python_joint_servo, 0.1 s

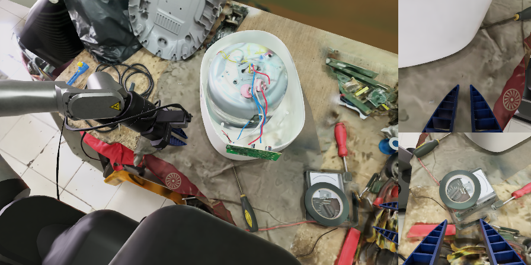R joints 49 -126 -13 -75 8 -72 -36, 309 -416 133, 5 57 -82, 100 -9 0, 54. L joints -56 87 -70 -118 -69 -36 -48, 320 139 49, 9 -62 -78, -95 -30 13, 18. Camera 134 4 769, 30 13 -95, 39 -92 0
right.servo_j([0.856, -2.205, -0.229, -1.308, 0.143, -1.262, -0.632])
right.gripper.move(0.054)
left.servo_j([-0.974, 1.513, -1.215, -2.066, -1.212, -0.637, -0.845])
left.gripper.move(0.018)

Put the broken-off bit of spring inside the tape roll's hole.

right.gripper.move(0.055)
left.servo_j([-0.898, 1.586, -1.189, -2.009, -1.161, -0.531, -0.727])
left.gripper.move(0.017)
